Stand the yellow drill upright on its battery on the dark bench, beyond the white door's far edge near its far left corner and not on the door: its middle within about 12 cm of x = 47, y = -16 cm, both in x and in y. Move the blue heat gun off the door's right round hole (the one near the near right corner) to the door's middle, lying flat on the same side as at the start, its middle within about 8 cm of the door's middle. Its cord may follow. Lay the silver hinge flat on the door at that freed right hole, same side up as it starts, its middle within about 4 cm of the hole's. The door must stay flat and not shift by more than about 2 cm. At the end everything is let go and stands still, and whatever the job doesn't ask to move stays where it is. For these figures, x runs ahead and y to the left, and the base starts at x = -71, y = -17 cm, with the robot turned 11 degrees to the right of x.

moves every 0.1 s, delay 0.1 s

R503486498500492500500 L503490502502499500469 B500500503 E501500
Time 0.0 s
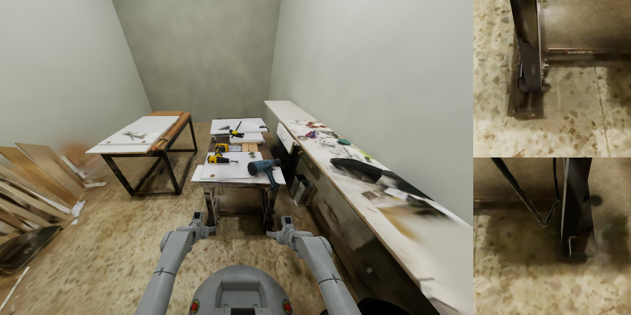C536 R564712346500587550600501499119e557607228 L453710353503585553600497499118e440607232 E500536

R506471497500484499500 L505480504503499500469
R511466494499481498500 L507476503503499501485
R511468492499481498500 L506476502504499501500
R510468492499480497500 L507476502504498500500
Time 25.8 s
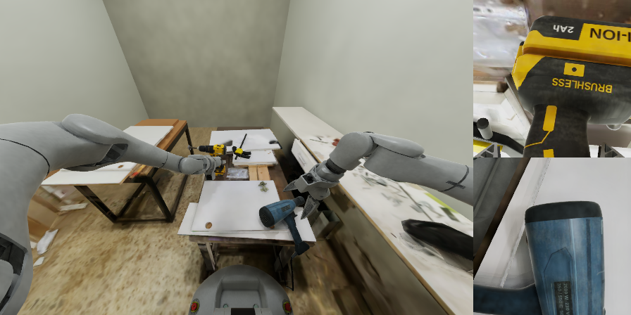C536 R561629338477596513466479592119e628559258 L470642432517557580402514510068e423530318 E500536

L498486510504499499490
L498487509503499499490
L499487509503499499490
L499488509503499499490
L498493511504499499490
L498499513505499499490
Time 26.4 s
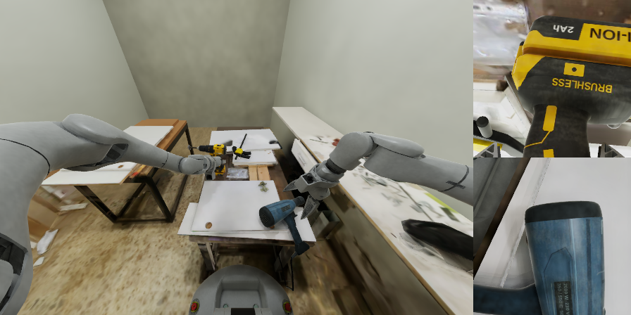C536 R561629338477596513466479592119e628559258 L469643433516557581401514510068e424531318 E500536

L498502513505499498490
L500500513505500498490
L500500512504500498490
L500500511504499499490
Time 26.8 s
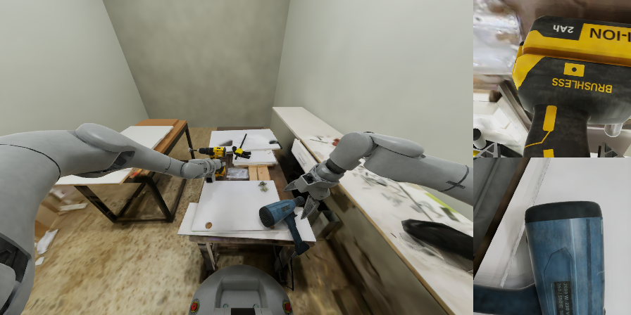C536 R561629338477596513466479592119e628559258 L469648434517555582402515510068e426536318 E500536

L500499509504499499490
L499497509504499499490
L499494510504499499490
L500492510503499499490
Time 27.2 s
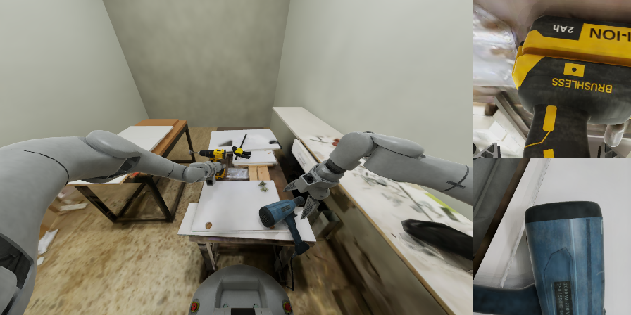C536 R561629338477596513466479592119e628559258 L469652435516554582402515510068e428539318 E500536

L500493508
L499494507
L498494506502500499532
L498494506502500499532
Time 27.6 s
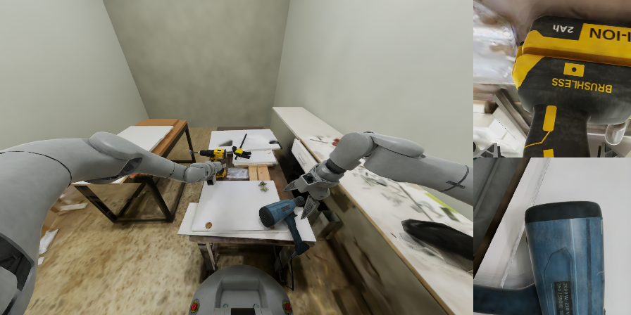C536 R561629338477596513466479592119e628559258 L470652435517554583402515510070e428540318 E500536

L498494506502499499530
L497495504502499499506
L497497503
L497498503
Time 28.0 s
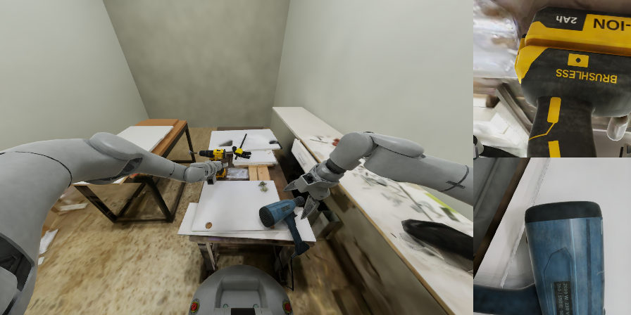C536 R561629339477596513466479592119e628559258 L470651436517553583402515510098e428540318 E500536

L498497502
L497496497500500500500
L497496491
L494495489500499501500
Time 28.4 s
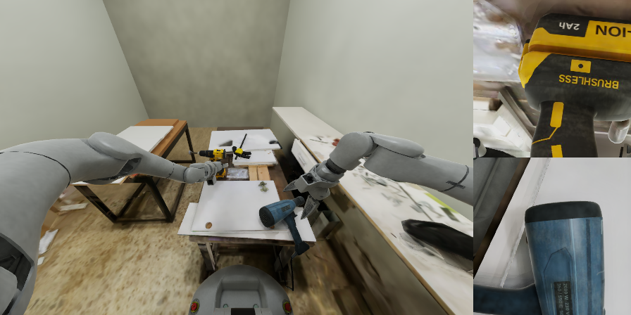C536 R561629339477596513466479592119e628559258 L470651434518554583402516511098e427540318 E500536

L494495489
L495494495
L493488491
L491481484
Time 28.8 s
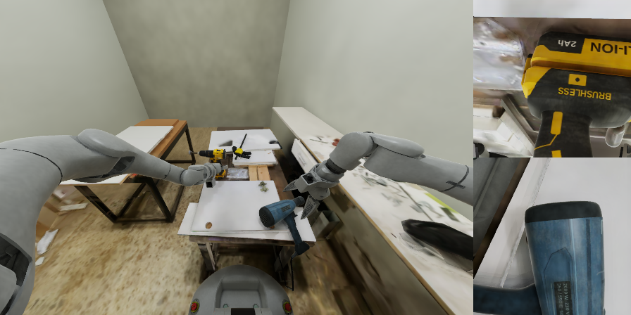C536 R561629339477596513466479592119e628559258 L469651428517555582402515511098e423536317 E500536

L490476481
L490474481
L493481491
L495489501
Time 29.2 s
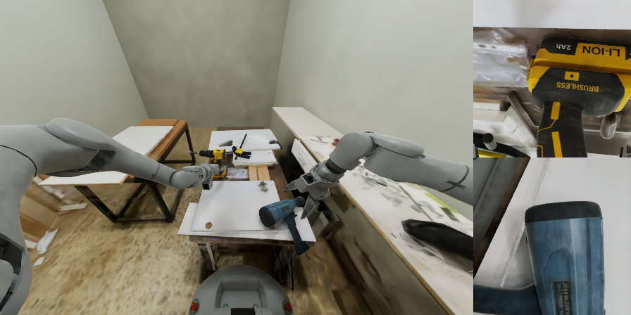C536 R561629339477596513466479592119e628559258 L467644420517555582402515511098e417531315 E500536

L496495504
L496497503
L496497503
L496498502
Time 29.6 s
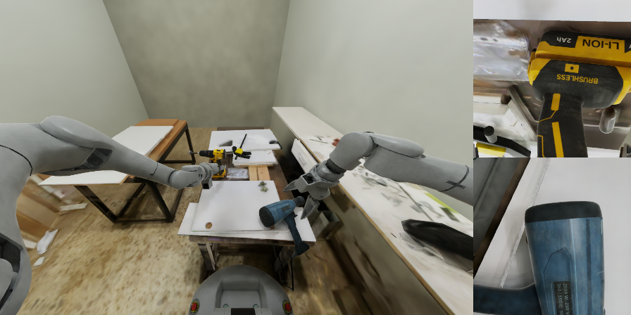C536 R561629339477596513466479592119e628559258 L467643420517554583402515510098e416530315 E500536

L497499502
L498499502
L499499501
hold
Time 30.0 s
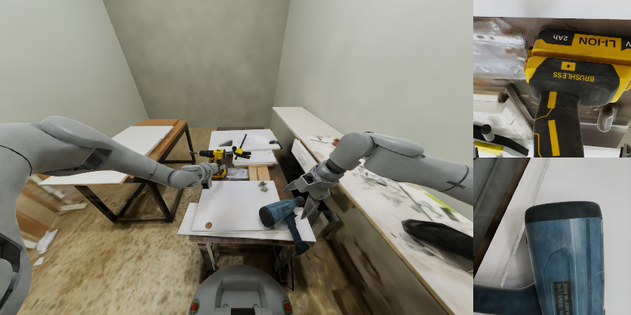C536 R561629339477596513466479592119e628559258 L466643421517554583402515510098e414529314 E500536

hold
L491497500499499501500e495495497
L468490498499498503500e482488490
L441481492500496504500e466479480
L422474485500493504500e454475468
L420467478500492502500e448474456
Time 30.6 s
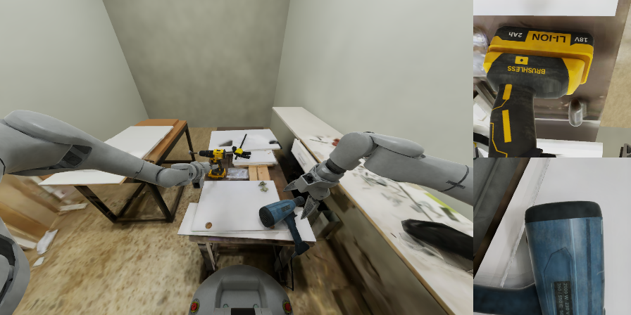C536 R561629339477596513466479592119e628559258 L447638417510555583401510505098e405524306 E500536

L428466471500492500500e448478447
L444468468501492497500e454486444
L464471471502493495500e464494447
L480476477502495495500e474500456
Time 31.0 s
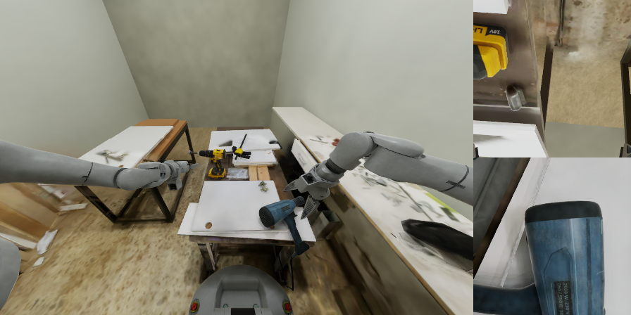C536 R561628339477596513466479592119e628559258 L424627404503555583401512496098e388518289 E500536

L492484487501497496500e485502471
L497492496501498498500e494501488
L499497499
L501498500
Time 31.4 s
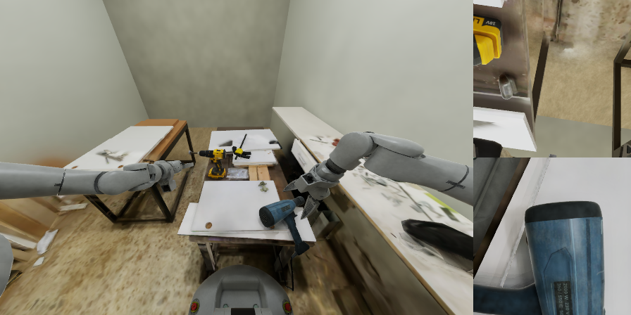C536 R561628339477596513466479592119e628559258 L422623401502554584401515493098e383518280 E500536

hold
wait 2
R499502501e499502502
R497507502e498504504
R493512505501499499500e496506508
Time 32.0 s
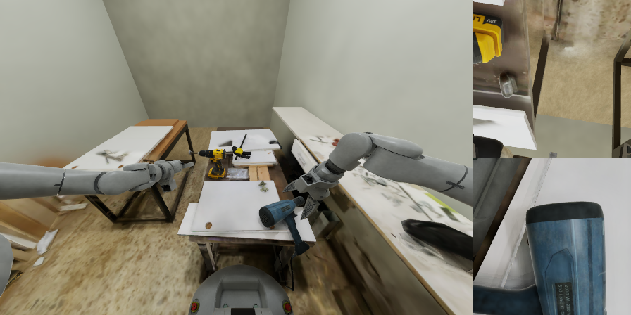C536 R560630338477596513466480592119e628560259 L422623401502554584401515493098e383518280 E500536

R490514509502498498500e495506513
R486513513503498497500e494506517
R485511515503497497500e493505519
R485507517504496498500e493502519
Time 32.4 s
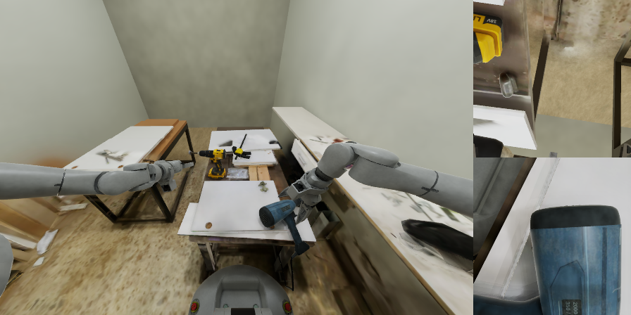C536 R556639338480597511462482591119e626562262 L422623401502554584401515493098e383518280 E500536

R487505516505497497500e495500516
R491503513504498497500e496499513
R493498511503498499500e497499509
R497497508e499499504
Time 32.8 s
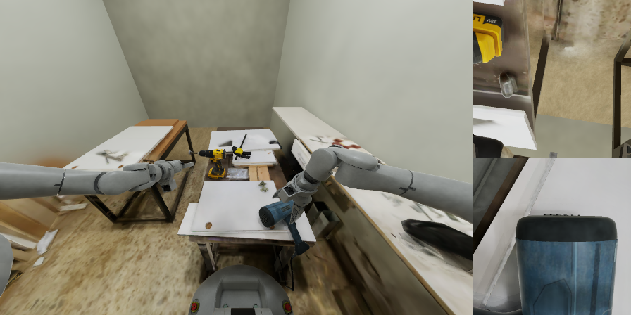C536 R552642342483598514457480588119e624563268 L422623401502554584401515493098e383518280 E500536

R499499504
R500499502
R500499502
hold
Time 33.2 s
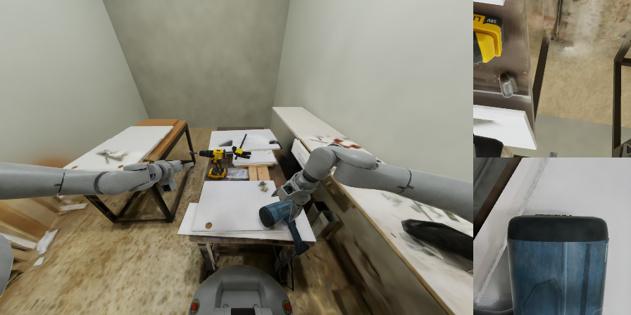C536 R551642343483597515457479588119e624563269 L422623401502554584401515493098e383518280 E500536

R499506502
R498512503
R497515503
R496516501
R496516500e499500503
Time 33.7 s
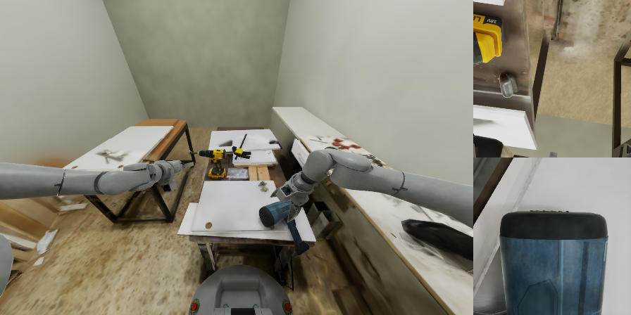C536 R551646344483597515457479588119e623565269 L422623401502554584401515493098e383518280 E500536

R497517500e499499503
R499506508
R499507506
R497510503
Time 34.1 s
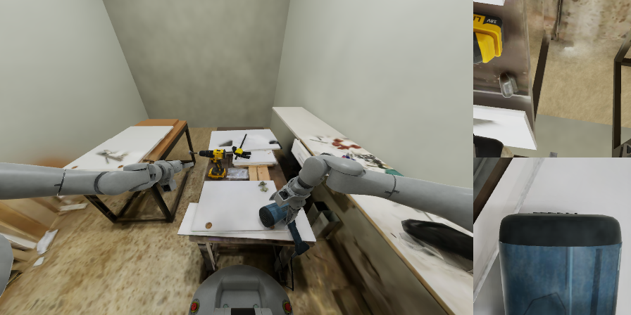C536 R550652344483597515457479588119e622565270 L422623401502554584401515493098e383518280 E500536

R498509502
R498508500
R499505499500500500460e501496502
R499503498500500500460e502495502
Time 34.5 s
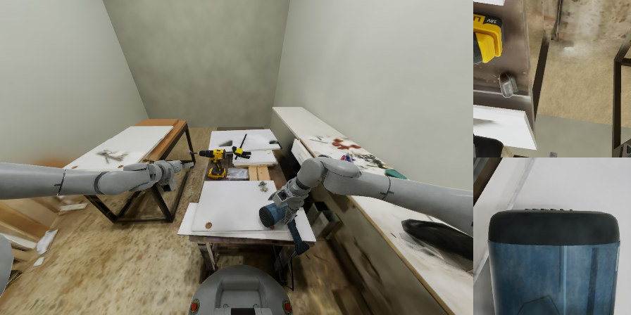C536 R549655344483597514456479588099e622566270 L422623401502554584401515493098e383518280 E500536

R501497504501500500460
R502497501500500499460
R502497501500500500460
R501497503500501500460
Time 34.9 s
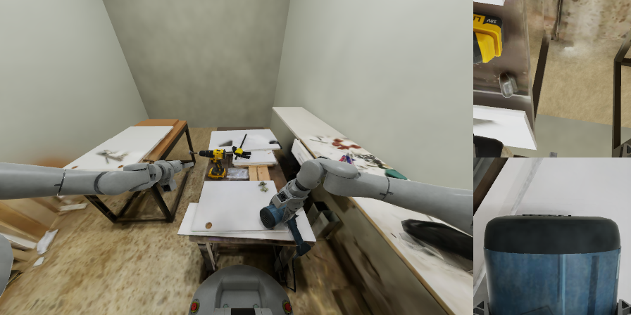C536 R549655344483598514456479588088e622566271 L422623401502554584401515493098e383518280 E500536

R500491503
R500484503
R498470504500500498490
R497460504498500496490e498483522
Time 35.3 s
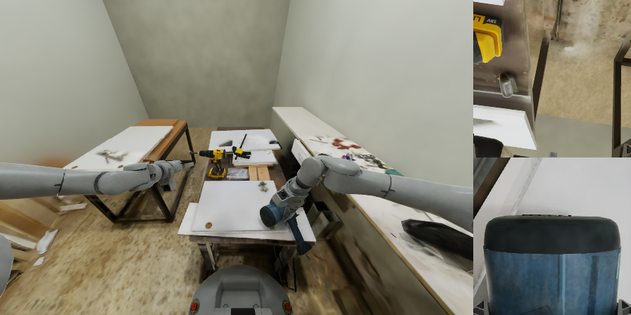C536 R550650344485598513456482588088e621563274 L422623401502554584401515493098e383518280 E500536

R487449509499500495490e492473538
R481438517501500495490
R473435525503500495490
R470435528503500494490
